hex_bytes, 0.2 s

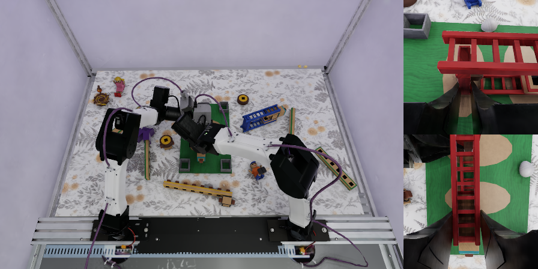R -15 845 484, -1 69 72, 100 1 1, 31. L -26 908 594, 96 29 2, 2 0 -100, 11. Camera 944, -1 86 51, 100 1 0

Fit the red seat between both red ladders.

802810816805801805FFF801800804800800800FFF
